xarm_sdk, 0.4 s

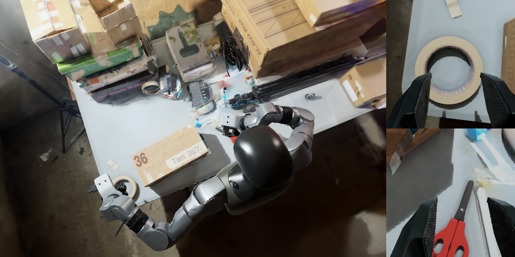R 204 -35 84, 29 48 -83, 85 -52 0, 43. L 152 428 108, 46 2 -89, 13 -99 4, 43. Camera 4 187 1072, 25 -10 -96, -39 -92 0
right.set_servo_cartesian([204.2, -34.6, 84.3, 179.9, -33.9, 58.7])
right.set_gripper_position(440)
left.set_servo_cartesian([152.3, 427.6, 107.7, 177.1, -27.1, 8.9])
left.set_gripper_position(445)

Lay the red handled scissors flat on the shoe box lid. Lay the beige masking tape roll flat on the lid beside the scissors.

right.set_servo_cartesian([186.6, -63.6, 53.6, 180.8, -31.7, 44.1])
right.set_gripper_position(473)
left.set_servo_cartesian([136.8, 473.7, 66.4, 179.5, -24.3, 16.2])
left.set_gripper_position(471)
